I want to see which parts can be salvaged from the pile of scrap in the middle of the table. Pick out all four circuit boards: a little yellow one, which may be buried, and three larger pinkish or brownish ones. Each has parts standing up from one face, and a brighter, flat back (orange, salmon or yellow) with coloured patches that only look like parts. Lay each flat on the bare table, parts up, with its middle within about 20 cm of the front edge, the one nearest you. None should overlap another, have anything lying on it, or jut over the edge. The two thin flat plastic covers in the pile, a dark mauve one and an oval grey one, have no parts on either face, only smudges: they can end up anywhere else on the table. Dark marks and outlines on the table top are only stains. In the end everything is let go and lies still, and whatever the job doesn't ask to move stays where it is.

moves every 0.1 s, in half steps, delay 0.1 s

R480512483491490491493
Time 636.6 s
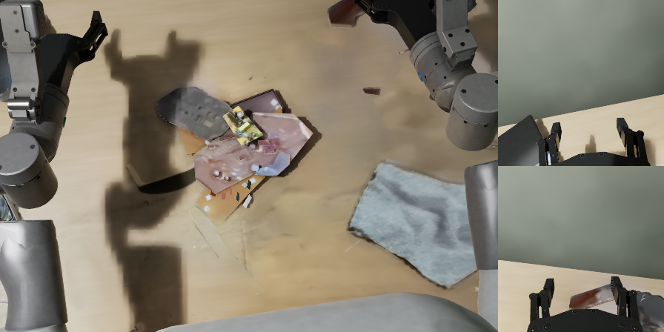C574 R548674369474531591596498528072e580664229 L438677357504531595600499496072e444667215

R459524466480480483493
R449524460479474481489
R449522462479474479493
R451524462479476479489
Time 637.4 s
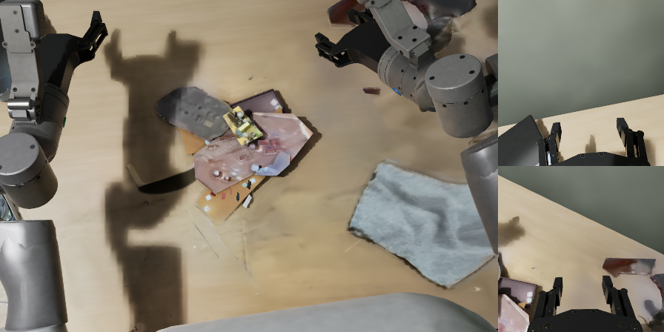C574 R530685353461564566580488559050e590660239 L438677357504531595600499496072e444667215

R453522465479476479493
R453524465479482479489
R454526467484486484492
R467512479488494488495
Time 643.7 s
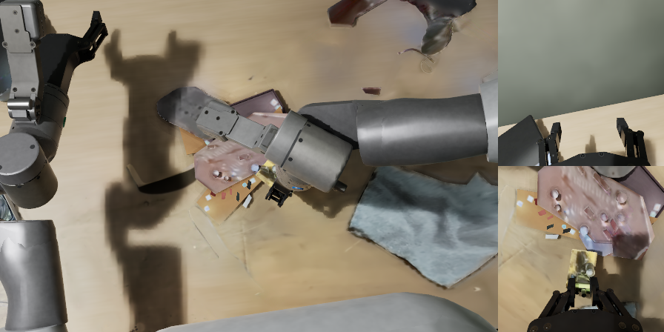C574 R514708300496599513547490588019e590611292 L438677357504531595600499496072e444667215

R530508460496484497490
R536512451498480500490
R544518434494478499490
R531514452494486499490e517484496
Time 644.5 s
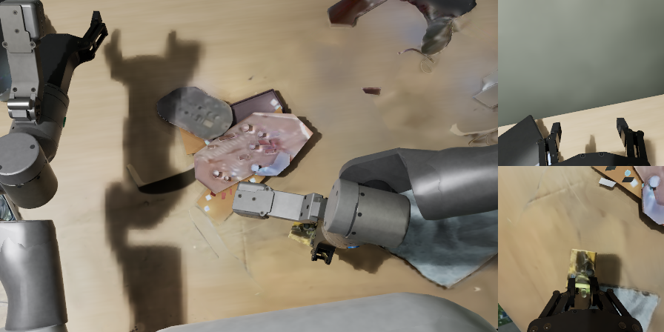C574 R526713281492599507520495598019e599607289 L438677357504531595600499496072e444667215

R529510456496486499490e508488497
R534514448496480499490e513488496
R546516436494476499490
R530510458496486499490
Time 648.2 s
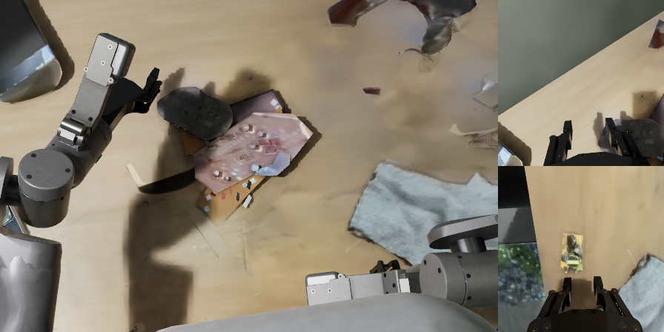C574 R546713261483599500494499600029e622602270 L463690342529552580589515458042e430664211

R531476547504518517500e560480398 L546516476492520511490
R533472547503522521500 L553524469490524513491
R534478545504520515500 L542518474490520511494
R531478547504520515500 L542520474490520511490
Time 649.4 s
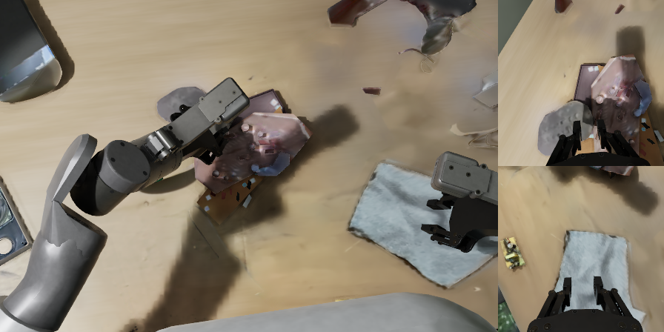C574 R564698288450585519534499594029e638593227 L491704324543575550558519421021e422660224

R521492519501510506500 L524510489495512505500
R510500503 L519508493497508506500
L520510487495510505500
L524508487495510505500
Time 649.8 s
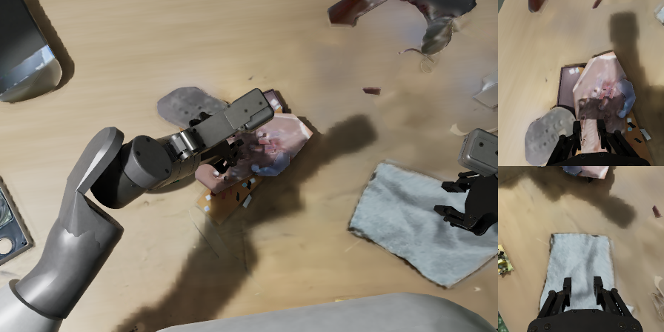C574 R567696292448582523540500592029e638591226 L496707321543580542549518415021e422658229

L515508492497508506500
L515506492497506504500
L513506494498506502500
L513504494498506502500
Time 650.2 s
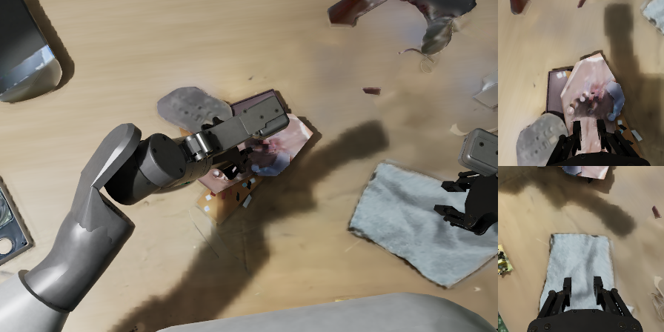C574 R567696292448582523540500592029e638591225 L500708319543582538544517412021e422658232

L511506496497506504500
L511504496497504504500
L506502499
hold
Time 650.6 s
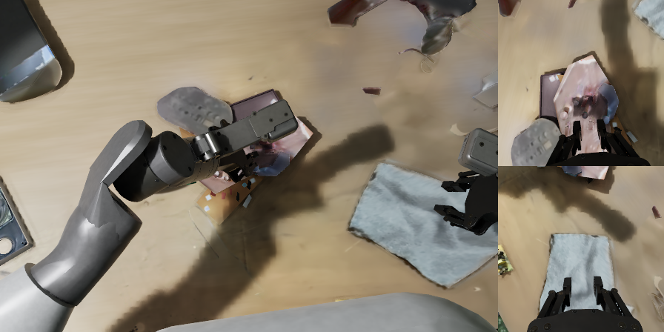C574 R567696292448582523540500592029e638591225 L502709317543583535541516410021e423658234

hold
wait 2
L504524511500500498500
L509550524501500494500
L504554517
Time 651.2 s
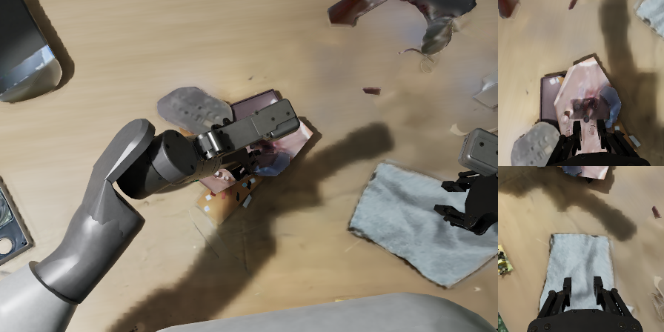C574 R567696292448582523540500592029e638591225 L503712320544583535541517410021e424658234

L499546506
L502530502
L502522500
L502514500500500500490
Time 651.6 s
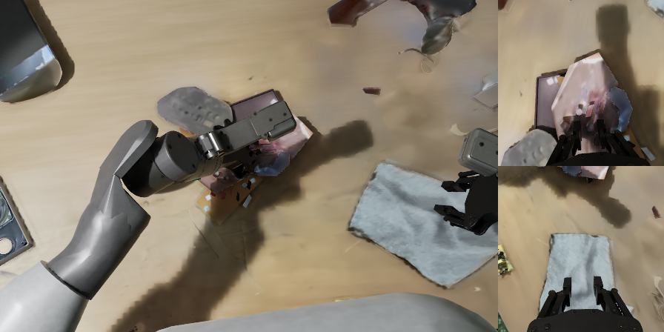C574 R567696292448582523540500592029e638591225 L503720322545582535541516410021e427659234

L502510500500500500490
L500506498500500500482
L498504498500500502487
L498502498500500502492
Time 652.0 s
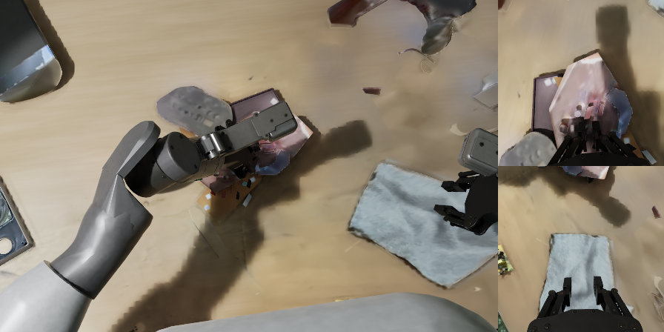C574 R567696292448582523540500592029e638591225 L503721322545582535541516410009e427660234

L498504498498500500492
L498504498498500500492
L501496492
L506490489
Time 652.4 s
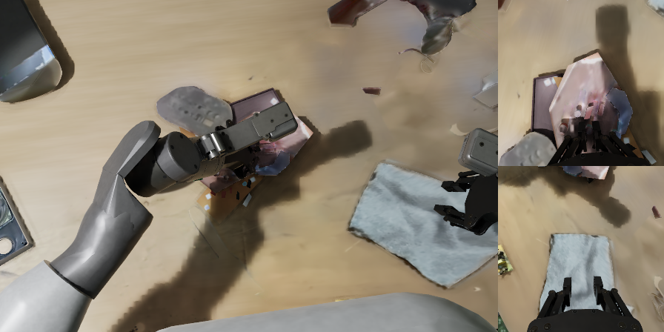C574 R567696292448582523540500592029e638591225 L503721322545582535541516410009e427659234

L508476487
L508464489
L507446491
L507432493
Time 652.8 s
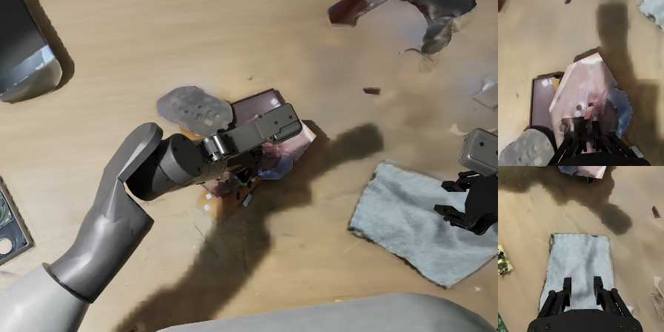C574 R567696292448582523540500592029e638591225 L504716319544583534541515410009e426659234

L504450503
L501478506
L500496502
L502496502
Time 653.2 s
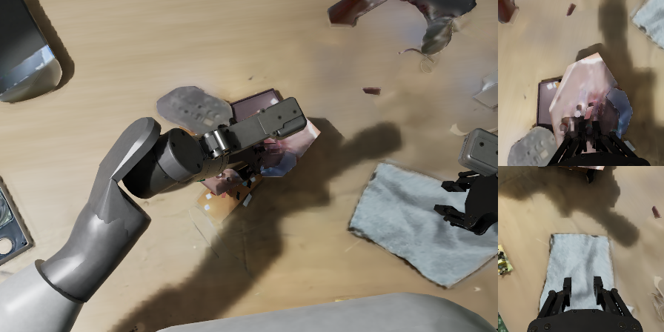C574 R567696292448582523540500592029e638591225 L505709318545583534541515410009e425658235

L502496502
L500496502
L500496502
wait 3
L479504481498490500492
L455510461496480499492
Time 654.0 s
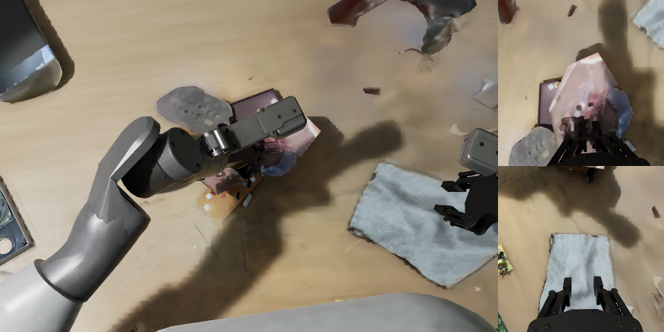C574 R567696292448582523540500592029e638591225 L504709318544582535542516411009e425658233

L447518448494476497492
L447516448494476497492
L445516445494476499492
L445516447494478499492
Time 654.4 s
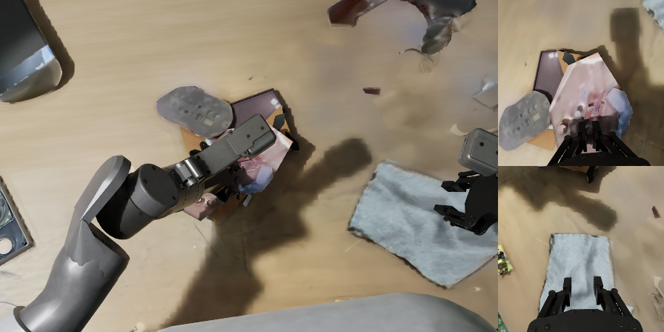C574 R567696292448582523540500592029e638591225 L494710310539583540557513419009e422660220

L447516446494478497492
L443516447494476497492
L445516445492476499492
L445516447492476499492
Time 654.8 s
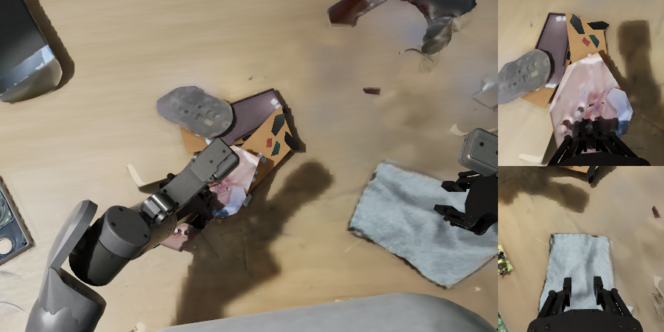C574 R567696292448582523540500592029e638591225 L483713300533584544569510429009e421659204

L447514448494476497492
L445516447494476499492e522484416
L447516446494476499492
L447514446494476497492
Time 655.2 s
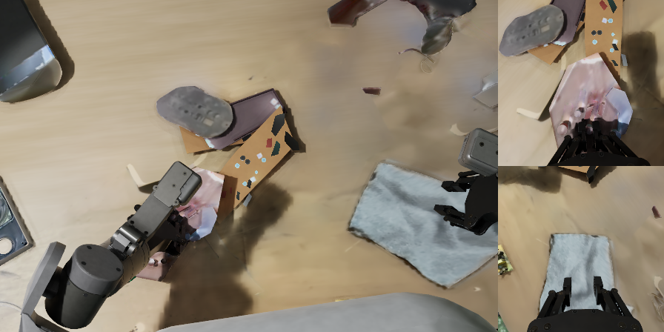C574 R567696292448582523540500592029e638591225 L471715291526585546580507441009e424656188

L447516446492476497492
L445516447494474497492
L445514447494474497492
L445516445492476499492
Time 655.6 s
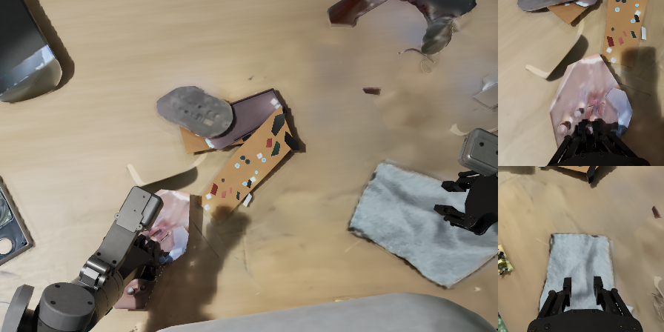C574 R567696292448582523540500592029e638591225 L460717282520586547590503456009e429651175

L447514450494478499492
L454512455494480499492
L461512460494482499492
L470510469496486499492
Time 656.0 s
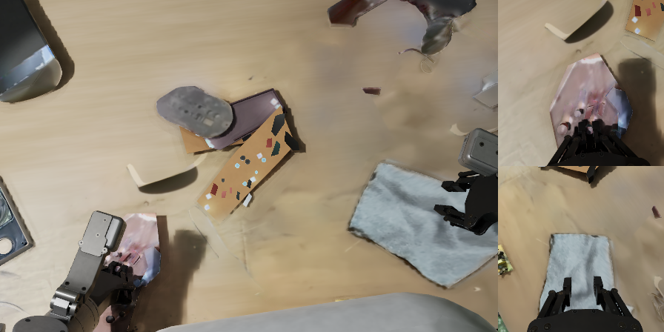C574 R567696292448582523540500592029e638591225 L451720273514587547595501469009e433646166

L477508474498490500492
L486514484498494500492
L493518491
L497520493
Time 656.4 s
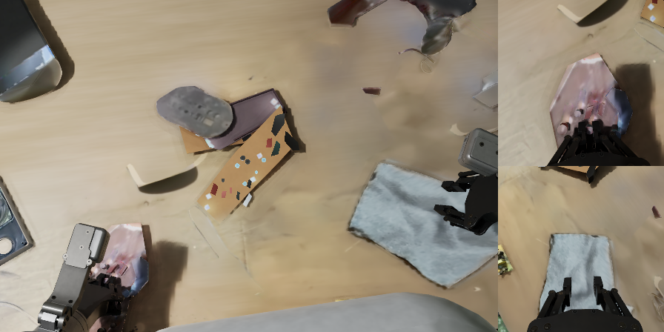C574 R567696292448582523540500592029e638591225 L447722269512588546597501475009e436643162

L499518496
L499518496500498500492
L499516496
L499516496
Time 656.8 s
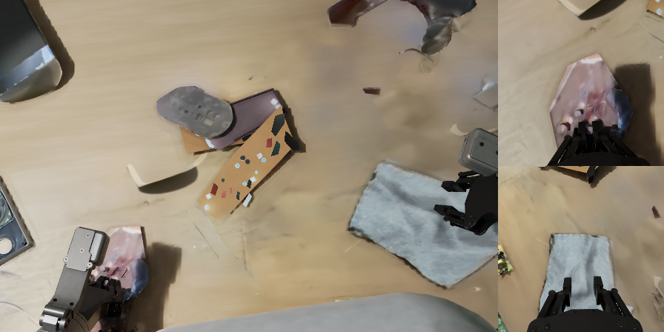C574 R567696292448582523540500592029e638591225 L446725269511588547597501475009e436643162

L499510496
L500504498
hold
hold
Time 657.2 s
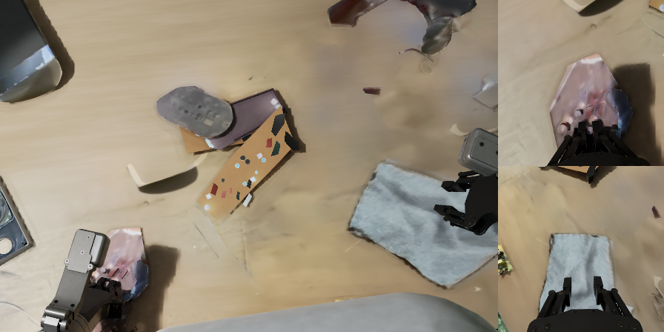C574 R567696292448582523540500592029e638592226 L446726268511588547597501476009e437644162

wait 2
R481508505513492496500 L500502498498498500514
R462514511525484492500 L498500498498498500512
R445518504528478490500 L500492498500500500509
R445520504528480490500 L498486498
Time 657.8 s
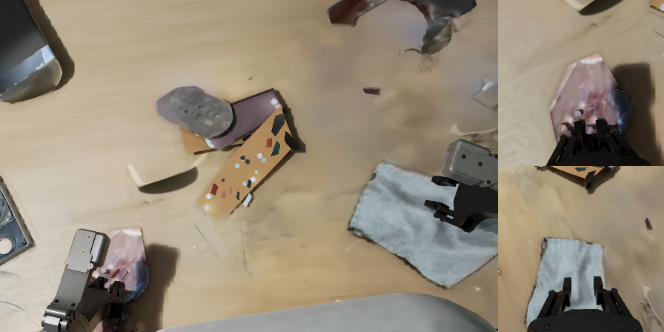C574 R563698295450581530533486593029e638592229 L446726268511588546597501476019e437644162

R449518503526482490500 L496462497500504500500
R454516499522482491500 L496438499500508498500
R464514499515486494500 L496442501500506500500
R464516501519486493500 L491456509502518500500
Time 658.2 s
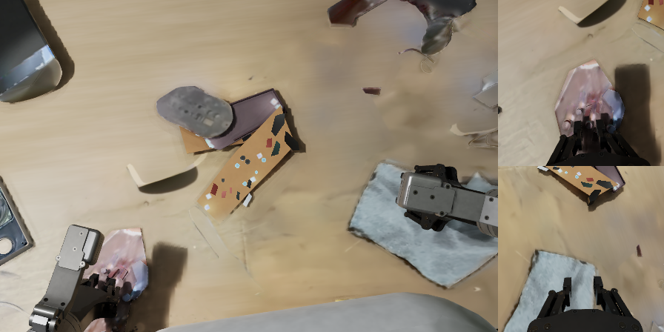C574 R554701297452578539520466592029e637595240 L446717269513588546596500473020e433641162

R457520506528482488500 L488462512503532496500
R447522502528480488500 L477464517504536499500
R447522502526480488500 L477464517504534499500
R451522503526480488500e475546549 L478466515504534499500
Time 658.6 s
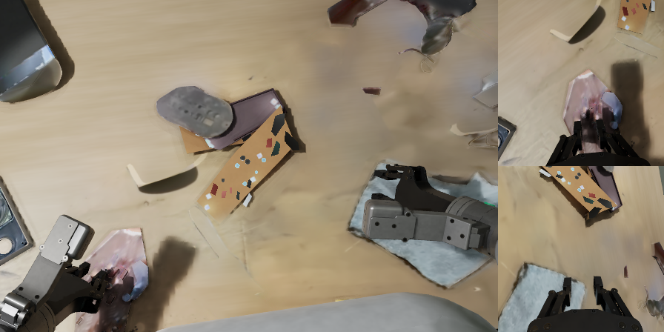C574 R545704300453573549506447584029e634600251 L444709272525586545588499453020e420637165

R451522505528480488500e474550543 L477464517504534499500
R451522505528482490500 L477466517504534499500
R449522505528480490500 L477464519504534499500
R450522507530480488500 L477464519504534499500
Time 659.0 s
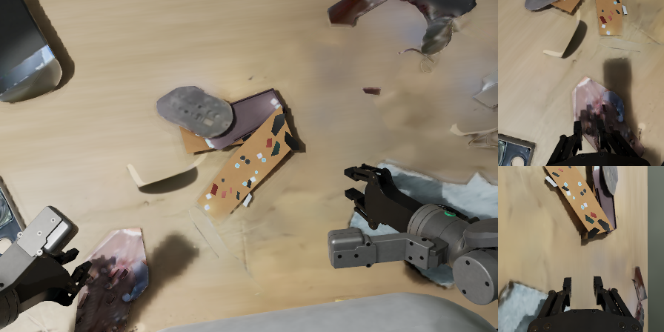C574 R536707302451565558489430570029e627609261 L441701275539583540573498432020e407630171

R450524507530480488500 L477464521506534499500
R451524505528480488500 L482480513502520500500
R450522507528482488500 L489494506
R469514502517490492500
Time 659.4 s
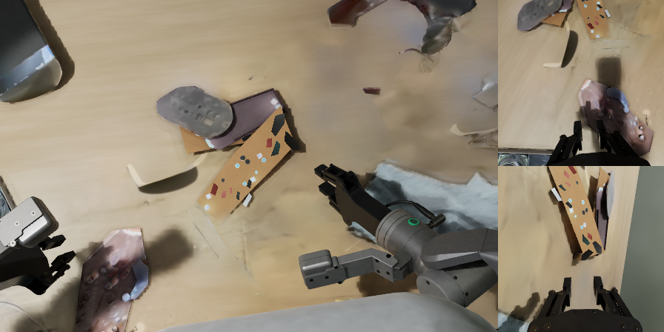C574 R526711305448556564474418551029e619618269 L438696278546582534559500419020e400626177

R474514500515490494500e481528505
R473514504519488493500e477530505
R471514506517490492500
R481506503509494495500
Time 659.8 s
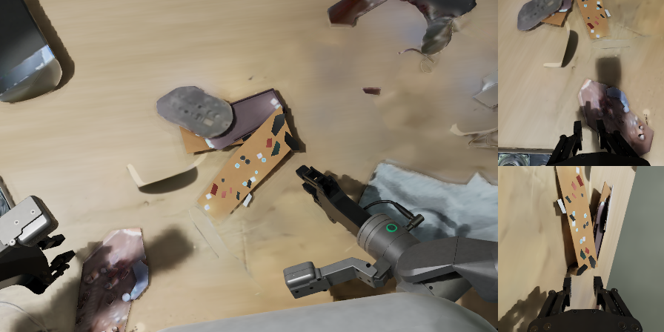C574 R520713306445550567466413537029e614624271 L438696278546582534559500419020e399626178

R486506502507494495500
R485508504511492496500
R483506504511492496500
R488506502509494495500
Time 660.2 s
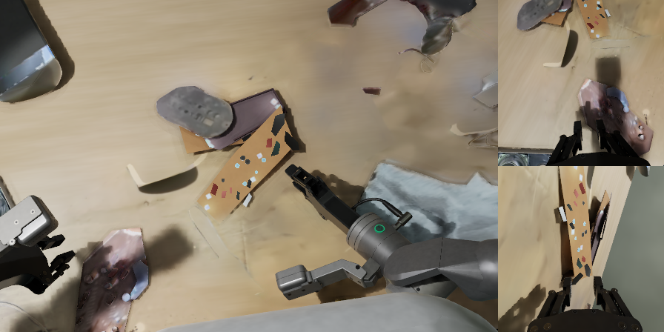C574 R516714307444547568462412529029e610626273 L438696278546582533559500419020e399626178

R486506502508496497500e490516499
R485508504508496497500e490516497
R490508501507496497500
R494502501
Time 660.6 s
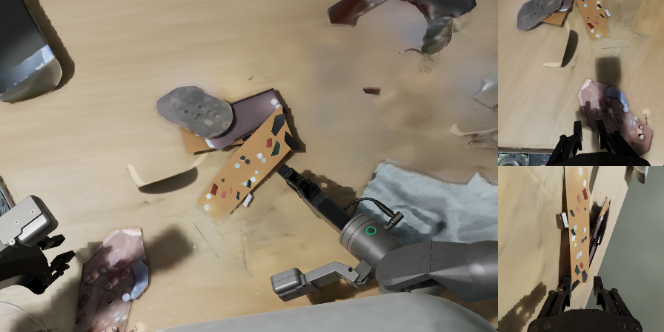C574 R514715307442544569459411522029e608628273 L438696278546582533559500419020e399626178

hold
hold
hold
R494524515495498503500
R489546531493496507500
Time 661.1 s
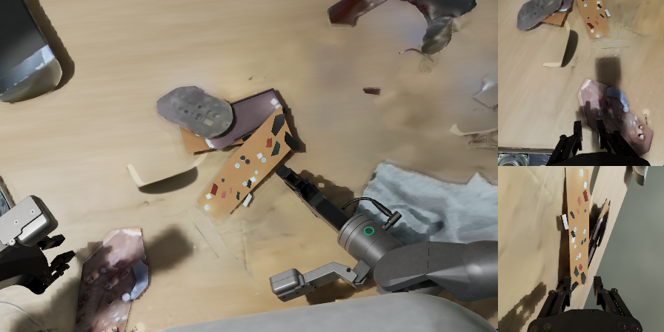C574 R513717307441544568459411522029e607629274 L438696278546582533559500419020e399626178

R480534540
R472516538
R472502526
R483498518
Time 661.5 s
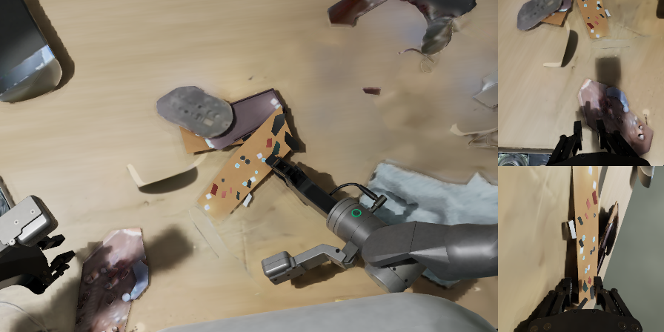C574 R509722314439544566461411523028e602632275 L438696278546582533559500419020e399626178

R490498511500500500491
R493498509500500500491
R495498507500500500474
R497498506500500502479
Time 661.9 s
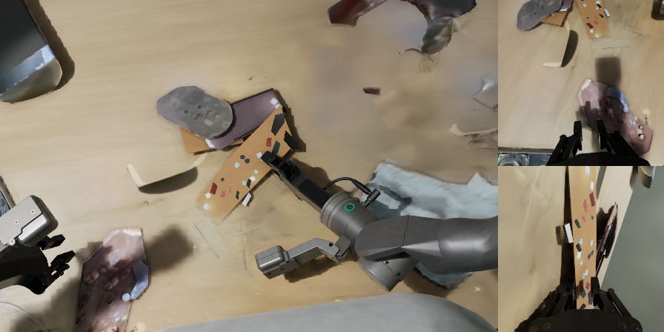C574 R507722315439544566460411523016e601632276 L438696278546582533559500419020e399626178

R497498504500500502490
R502500502500502500494
R502500500500502500495
R502502500500500500495
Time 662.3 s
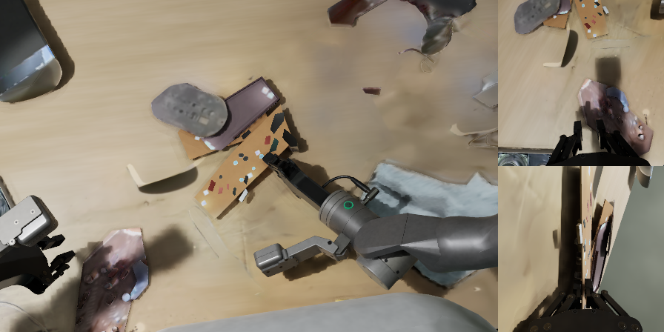C574 R507722316439544566461411523005e601632276 L438696278546582533559500419020e399626178

R500490500
R500478500
R500458500
R500446502
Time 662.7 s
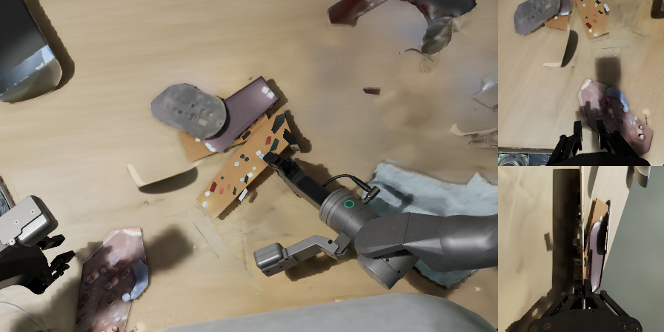C574 R507719316439544566461411524003e602631277 L438696278546582533559500419020e399626178

R497460504
R497480504
R500494502
R498494502
